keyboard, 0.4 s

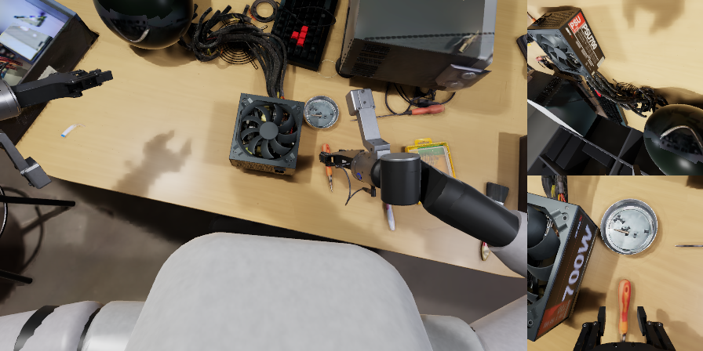R 162 767 198, -22 91 36, 97 18 14, 38. L -295 568 291, 67 52 53, -74 52 43, 33. Camera 834, 0 98 19, 100 0 0

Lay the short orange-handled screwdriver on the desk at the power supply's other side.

R> d1 f8 w1 i4 e2 l8
